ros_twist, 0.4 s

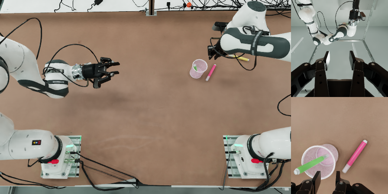R 479 -338 188, 1 12 -99, -1 -99 -12, 29. L 361 179 292, -2 -96 26, 100 -2 0, 46. Camera -48 31 1044, 33 1 -95, 0 -100 -1

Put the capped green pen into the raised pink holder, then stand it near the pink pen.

right_twist: {linear: {x: 0.000, y: -0.001, z: -0.001}, angular: {x: 0.00, y: 0.00, z: 0.00}}
right_gripper: {position: 0.030}
left_twist: {linear: {x: 0.000, y: 0.000, z: 0.000}, angular: {x: 0.00, y: 0.00, z: 0.00}}
left_gripper: {position: 0.046}
